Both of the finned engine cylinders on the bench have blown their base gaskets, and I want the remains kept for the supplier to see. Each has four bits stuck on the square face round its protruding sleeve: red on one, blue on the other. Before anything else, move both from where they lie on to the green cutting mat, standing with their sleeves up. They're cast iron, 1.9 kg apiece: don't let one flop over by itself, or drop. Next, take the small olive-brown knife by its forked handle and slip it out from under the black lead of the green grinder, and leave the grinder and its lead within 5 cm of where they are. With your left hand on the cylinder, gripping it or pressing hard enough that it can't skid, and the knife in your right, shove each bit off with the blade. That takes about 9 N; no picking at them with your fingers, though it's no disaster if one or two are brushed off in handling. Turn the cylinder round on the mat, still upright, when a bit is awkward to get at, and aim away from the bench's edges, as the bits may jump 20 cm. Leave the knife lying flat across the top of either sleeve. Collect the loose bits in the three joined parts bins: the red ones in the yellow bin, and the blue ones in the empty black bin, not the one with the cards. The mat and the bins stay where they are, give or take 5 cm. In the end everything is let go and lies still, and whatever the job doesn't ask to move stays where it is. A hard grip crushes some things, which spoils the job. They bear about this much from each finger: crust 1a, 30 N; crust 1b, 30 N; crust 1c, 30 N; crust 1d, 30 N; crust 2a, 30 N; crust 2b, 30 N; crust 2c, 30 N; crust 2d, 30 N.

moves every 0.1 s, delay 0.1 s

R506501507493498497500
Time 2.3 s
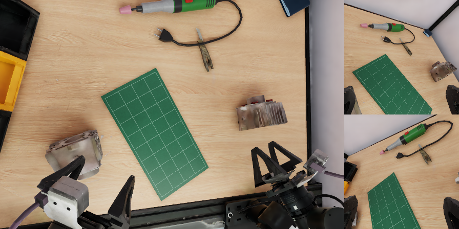C571 R596617236468543584586550507094 L509608230554536576579446470093

R511501515487495493500
R516500521481493490500
R512497521479489490500
R507500516478484490500
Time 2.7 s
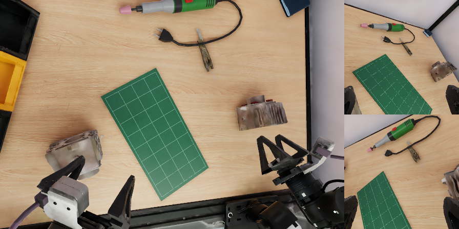C571 R602618243474559577590544497094 L509608230554536576579446470093

R506502514477483490500
R508504513477483490500
R510505513477484490500
R512507512478485490500
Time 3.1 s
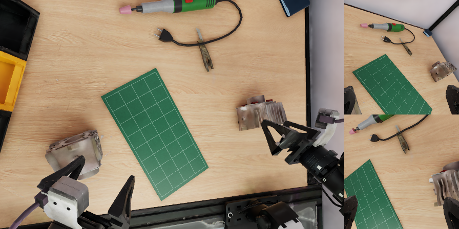C571 R606619251475578557594533497094 L509608230554536576579446470093

R514508511477486490500
R515507511478487490500
R517509511477487490500
R518513510476488489500
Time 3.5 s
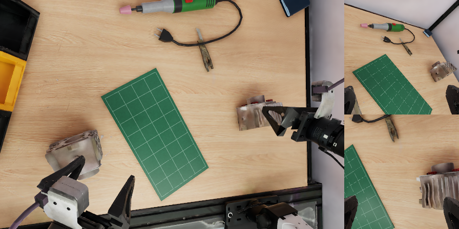C571 R610623259479591535597522501094 L509608230554536576579446470093

R520516509475489489500
R521519508475489488500
R523522508475490488500
R525527507475490487500
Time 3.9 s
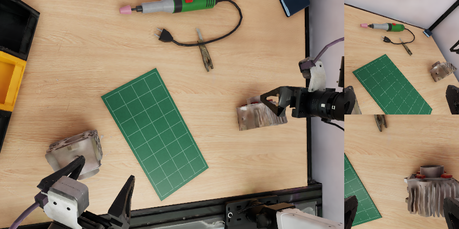C571 R614629266485598512599514507094 L509608230554536576579446470093

R525530506475490487500
R520521500481492490500
R520521498482493490500
R520519498484494491500
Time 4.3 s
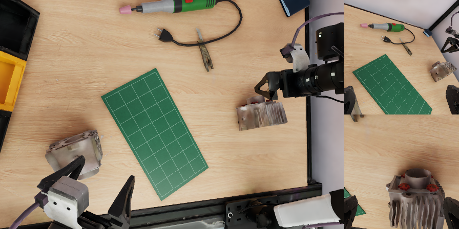C571 R619639271495600492599506513094 L509608230554536576579446470093

R519518502485494491500
R516521498487496493500
R513519492489497495500
R511513489492498496500
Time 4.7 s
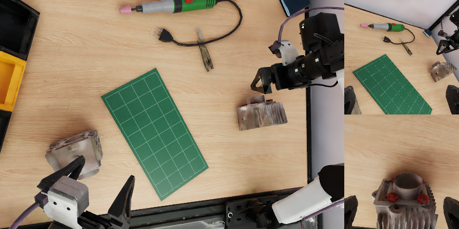C571 R622647274502599483599501517094 L509608230554536576579446470093

R509511489494499497500
R509513490494499497500
R508513492495499498500
R508511494495499498500
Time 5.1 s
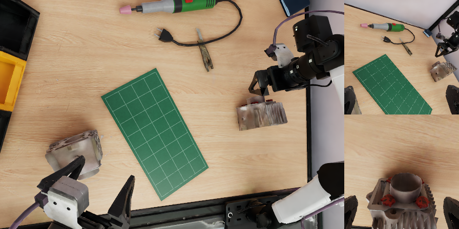C571 R622649273503598480598501518094 L509608230554536576579446470093

R507512494495500498500
R507513494495500498500
R507511494495500498500
R507507494495500498500
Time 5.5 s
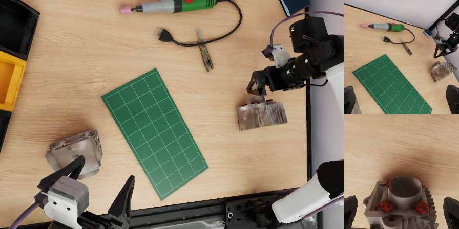C571 R623652273503598479598500518094 L509608230554536576579446470093

R507505494496500498500
R507503494496500498500
R507502494497500498500
R506501493496500499500
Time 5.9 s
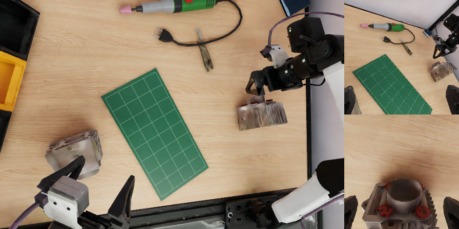C571 R623653273504598479598500518094 L509608230554536576579446470093

R506501493496500499500
R504501494497500499500
R502501494497499499500
R500500495
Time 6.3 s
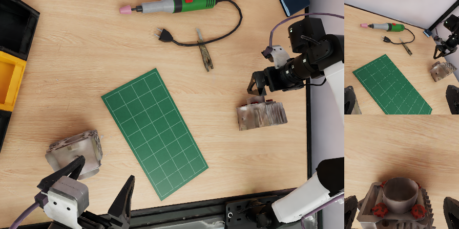C571 R625653272505597477598499518094 L509608230554536576579446470093

R499499496
R499499498
R498500499
hold
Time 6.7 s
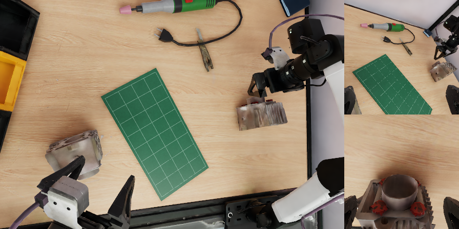C571 R625653271505597476598499519094 L509608230554536576579446470093

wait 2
R500509496496502500495
R501517492493503499495
R502521490491504499495
R501521489491504499493
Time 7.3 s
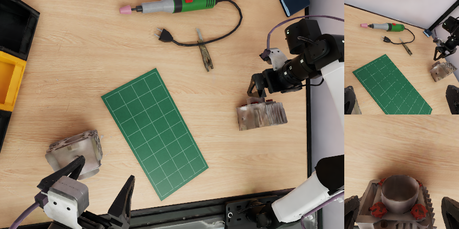C571 R625657270506595471598500519089 L509608230554536576579446470093

R502516492492505498495
R502511493494505498500
R502509494495505498500
R502505496496504498500
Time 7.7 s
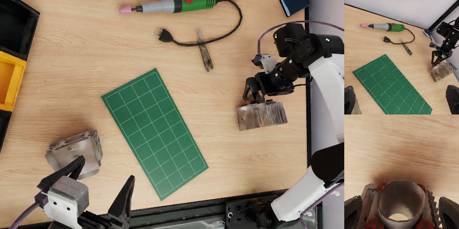C571 R625662267506593463598500517083 L509608230554536576579446470093

R502504496496504498495
R502505495495504498495
R502505496495503498500
R502504497496503498500
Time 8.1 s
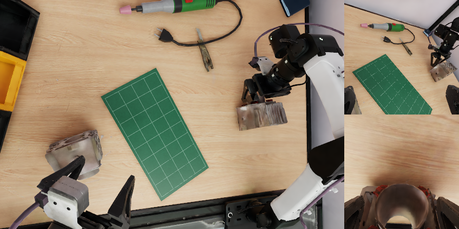C571 R625664266507591459599500517079 L509608230554536576579446470093

R502500500498503498500
R502497502500503499500
R501495503501503499500
R501495503502503499500
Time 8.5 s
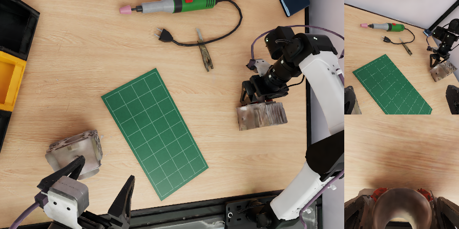C571 R626666265507590456599500517079 L509608230554536576579446470093

R501495503502503499495
R501495503502503499495
R501495503501503499490
R501495503501502499490
R501496502501501499490
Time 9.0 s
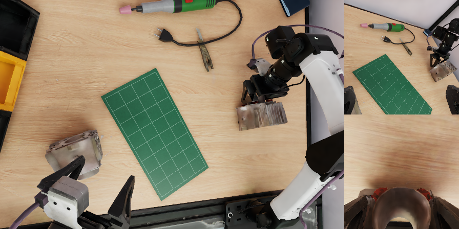C571 R626665266507590457599499515067 L509608230554536576579446470093

R501499499500501500490
R501500498500500500490
R501500499500500500490
R500500498500500500490
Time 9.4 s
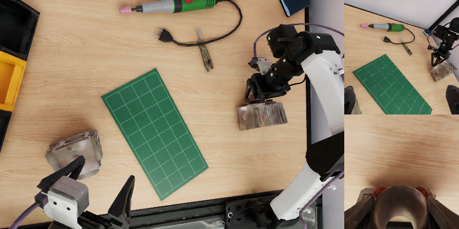C571 R626665266507590457599499514055 L509608230554536576579446470093

R500500499500500500490
R500500499500500500495
R500500499500500500495
R500500499500500500495
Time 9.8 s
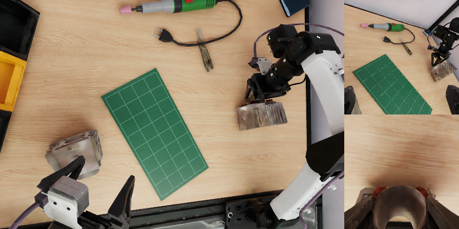C571 R626665266507590457599499514055 L509608230554536576579446470093

R500500499500500500505
hold
hold
R500500499499500500490
hold
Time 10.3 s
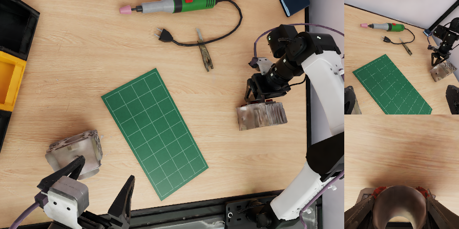C571 R626665266507590458599499514055 L509608230554536576579446470093

R500493499501500501490
R500486499503500501490
R500480499506500501490
R500474500508500501490
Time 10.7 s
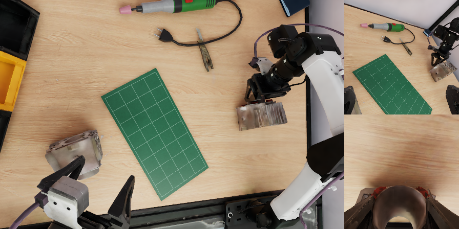C571 R626665266506591459599499513055 L509608230554536576579446470093

R499468500511499501490
R499463501513499502490
R499456502516499502490
R499450502519499503490
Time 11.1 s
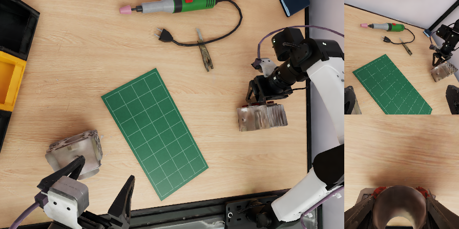C571 R626663265506593464599499513055 L509608230554536576579446470093

R499444501522499503490
R500439499524499503490
R499437497524498504490
R499439497524498504490
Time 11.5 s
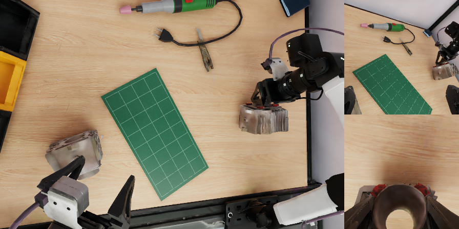C571 R626654264503598483599499512055 L509608230554536576579446470093

R498443500525498504490
R497446506527497504490
R497446514531497503490
R500500500500500500490
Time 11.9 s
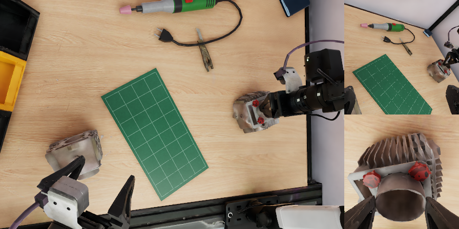C571 R626651260500599490599501510053 L509608230554536576579446470093

R500500500500500500490
R500500504
R500498505
R500498505
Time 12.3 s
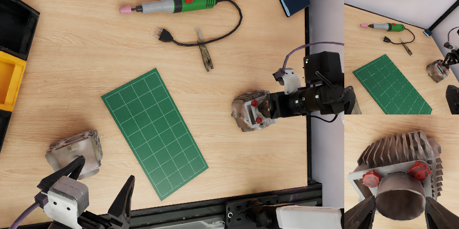C571 R626651258500600491599501510053 L509608230554536576579446470093

R500493506502499500514
R500487508505499500500
R500483509507499500496
R500478514511499500487
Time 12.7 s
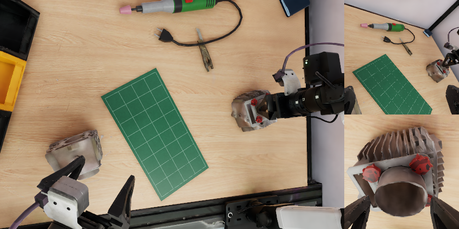C571 R626650257500599489599501510061 L509608230554536576579446470093

R500474516513498501492
R499472518515498501500
R499467519517498501500
R499463520519498501500
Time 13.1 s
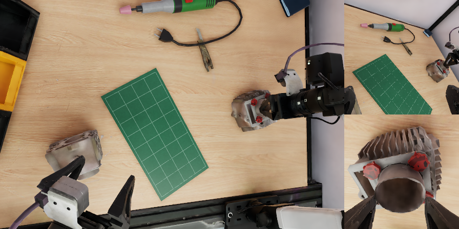C571 R627646258500600494599500510053 L509608230554536576579446470093

R498469521517497502500
R498476522515497502500
R498477523515497502500
R498474524516496502500
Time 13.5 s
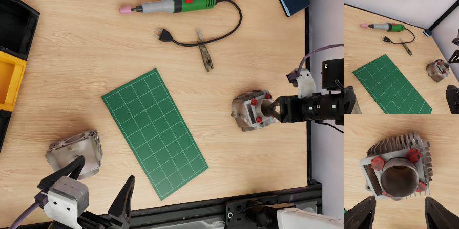C571 R627641258500600502600500510053 L509608230554536576579446470093

R498471525517496502500
R497470526518496502500
R497475525516496501500
R497480524514496501500
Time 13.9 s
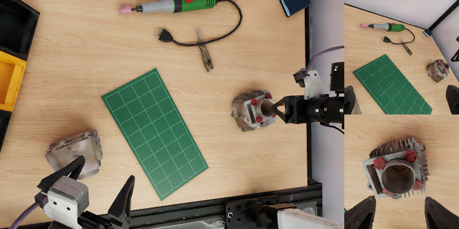C571 R627637259500600508599499510053 L509608230554536576579446470093

R497484523512496501500
R497486522511496501500
R497487521510497501500
R497487521510497501500
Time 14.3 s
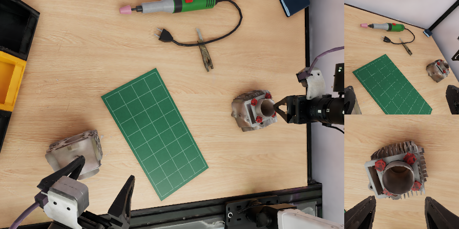C571 R627635260500599511599499511053 L509608230554536576579446470093

R497488519509497501500
R497491514507498501500
R498496507503498501500
R498499502
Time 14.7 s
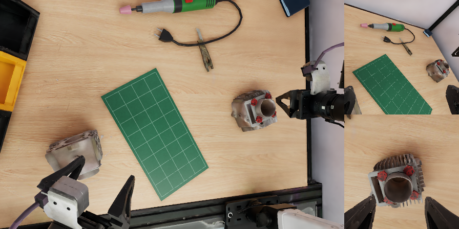C571 R627633265498598519599499513053 L509608230554536576579446470093

hold
hold
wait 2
R500502498499496500500
R500503498499491499500
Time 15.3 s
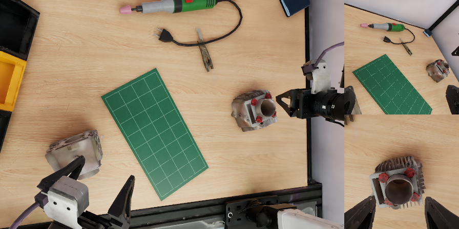C571 R626632265498598520599499514053 L509608230554536576579446470093

R500504497498487499500
R500505496498485498500
R501506496497484498504
R502508495497484498500
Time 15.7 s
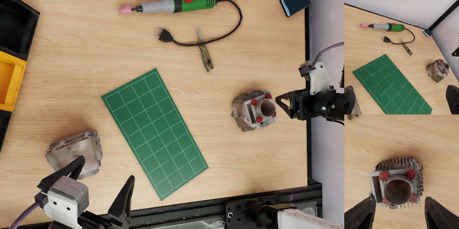C571 R626632265497598519597498525054 L509608230554536576579446470093

R502509494496484498505
R502510494496484498500
R502511493495483498500
R501512493495483498500
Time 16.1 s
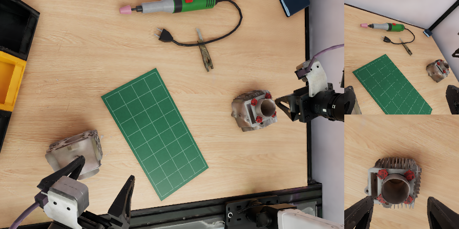C571 R626632265496598520591496542059 L509608230554536576579446470093

R502513492494483498500
R501514491493483498500
R502515491493484498505
R502516491493484499505
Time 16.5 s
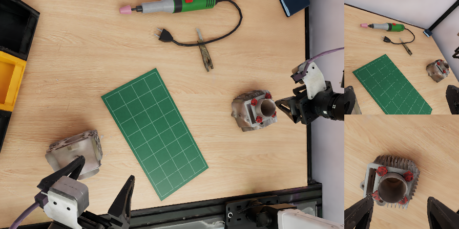C571 R626633265495598519583493556060 L509608230554536576579446470093

R502516491493484499505
R501516490492483499500
R501517489492483498500
R500517489492483498500
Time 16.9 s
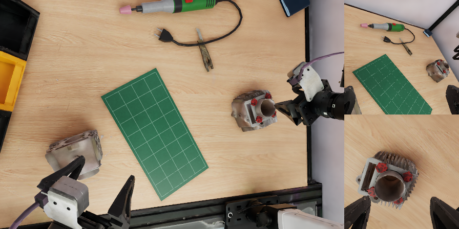C571 R626634264495598517573492568065 L509608230554536576579446470093

R500516489492483498500
R501517489492483499500
R501517489491483499505
R500517489491483499505
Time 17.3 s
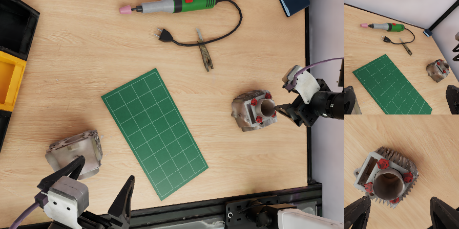C571 R626635264494599515561491579067 L509608230554536576579446470093

R501516488492484498505
R501515489492484498500
R501515489492483498500
R501516488492483498500
